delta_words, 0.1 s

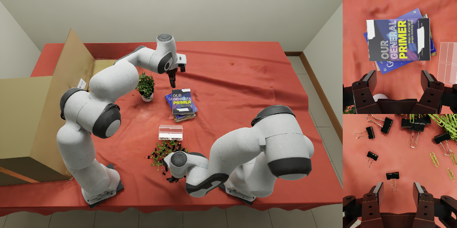R 47 1101 196, 3 100 -4, 78 0 62, 41. L 18 875 710, 14 99 3, 3 3 -100, 60. Camera 1181, 1 88 48, 100 -1 0

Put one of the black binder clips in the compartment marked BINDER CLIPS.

R left 5 down 31 near 10 tipnear 1 ccw 6 tipright 1 open 1 L right 3 down 4 away 3 tipnear 2 ccw 1 close 1
